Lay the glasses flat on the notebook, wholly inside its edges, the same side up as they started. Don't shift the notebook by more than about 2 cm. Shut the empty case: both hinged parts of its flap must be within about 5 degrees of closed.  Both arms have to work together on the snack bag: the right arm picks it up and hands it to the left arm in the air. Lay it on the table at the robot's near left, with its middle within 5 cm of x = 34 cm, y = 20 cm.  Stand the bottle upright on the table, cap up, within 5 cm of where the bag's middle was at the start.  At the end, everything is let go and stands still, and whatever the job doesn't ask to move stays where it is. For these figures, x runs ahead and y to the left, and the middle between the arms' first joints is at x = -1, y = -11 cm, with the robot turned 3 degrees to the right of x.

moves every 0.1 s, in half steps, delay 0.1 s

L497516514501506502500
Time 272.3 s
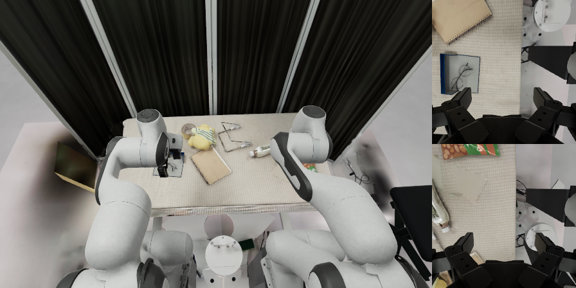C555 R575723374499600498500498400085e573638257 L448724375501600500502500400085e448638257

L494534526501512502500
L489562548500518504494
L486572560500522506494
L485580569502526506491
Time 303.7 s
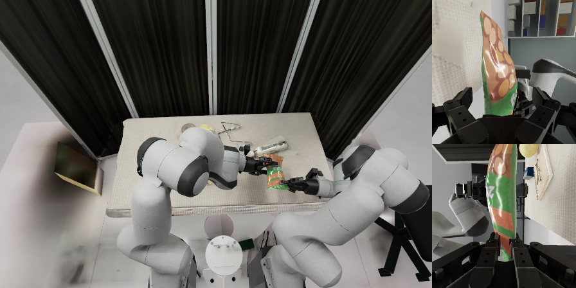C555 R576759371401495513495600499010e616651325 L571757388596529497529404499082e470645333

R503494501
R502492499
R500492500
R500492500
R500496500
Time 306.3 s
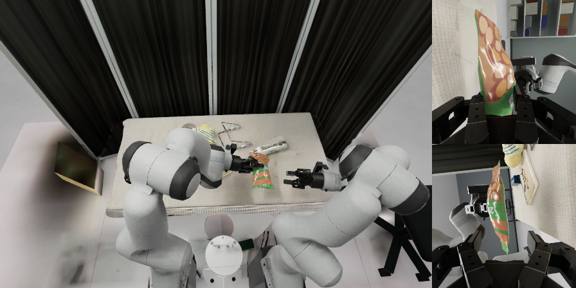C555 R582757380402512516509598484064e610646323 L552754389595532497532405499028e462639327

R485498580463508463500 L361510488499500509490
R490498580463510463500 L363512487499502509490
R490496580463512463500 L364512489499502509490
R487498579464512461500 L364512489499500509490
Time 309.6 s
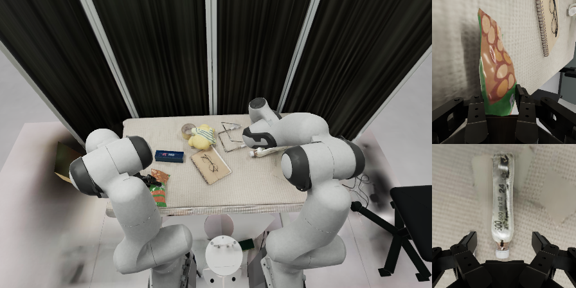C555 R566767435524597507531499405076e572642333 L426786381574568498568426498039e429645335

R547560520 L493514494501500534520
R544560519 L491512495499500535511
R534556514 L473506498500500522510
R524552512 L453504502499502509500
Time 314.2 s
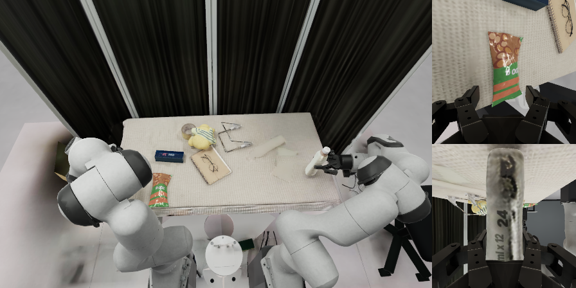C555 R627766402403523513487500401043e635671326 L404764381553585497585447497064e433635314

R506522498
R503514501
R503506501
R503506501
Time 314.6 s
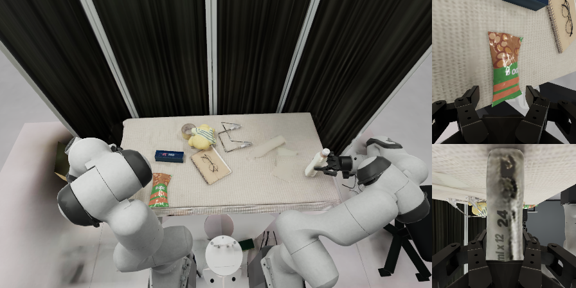C555 R628769402403522513487500401043e636673326 L404764381553585497585447497064e433635314

R500506500
R500506500
R500506500
R500506500
R500506500
R500504500499500498540
R500504500499500498540
R500504500499500498540
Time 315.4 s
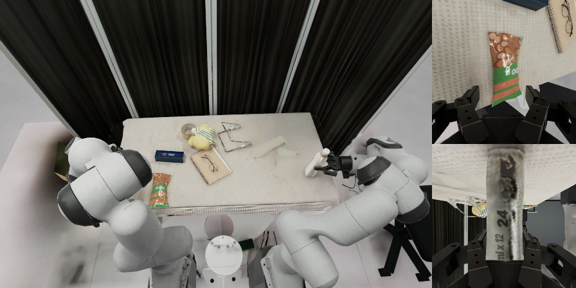C555 R628769402404523513487500401047e636673326 L404764381553585497585447497064e433635314

R500498500501500502534
R526490496501500502526
R552486494500500500518
R572480490498500501510
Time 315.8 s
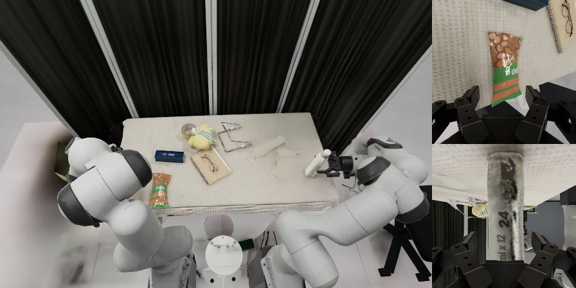C555 R631769402404523513487500401079e636674326 L404764381553585497585447497064e433635314

R572480490
R562470483
R557458475
R540450471
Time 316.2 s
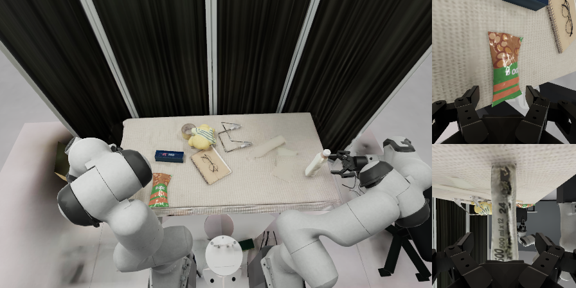C555 R645764399403523513487500401085e640678324 L404764381553585497585447497064e433635314

R527454472
R507478486
R500496496
R496504502
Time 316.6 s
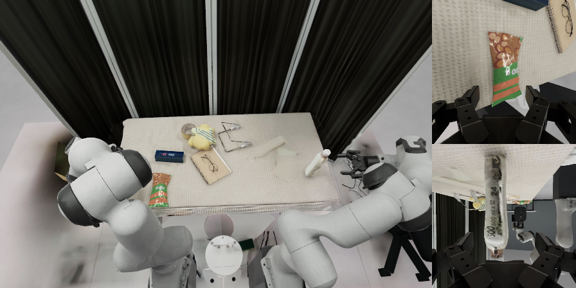C555 R650756394403523513487500401085e640676322 L404764381553585497585447497064e433635314

hold
hold
hold
hold
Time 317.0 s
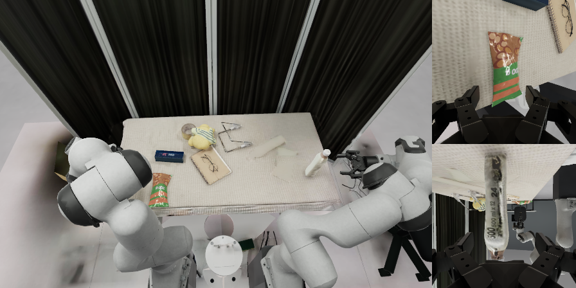C555 R650757394403523513487500401085e640676322 L404764381553585497585447497064e433635314

hold
hold
hold
hold
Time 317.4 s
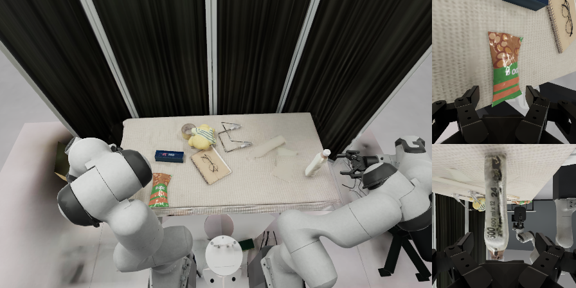C555 R650757394403523512487500401085e640676322 L404764381553585497585447497064e433635314

hold
hold
hold
hold
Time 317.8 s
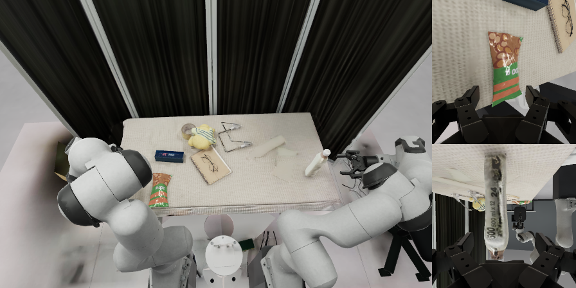C555 R650757394403523512487500401085e640676322 L404764381553585497585447497064e433635314

hold
hold
hold
hold
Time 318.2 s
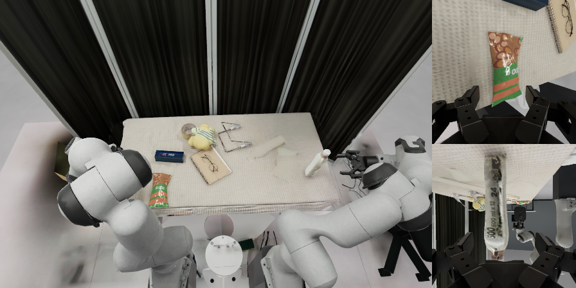C555 R650757394403523512487500401085e640676322 L404764381553585497585447497064e433635314

done
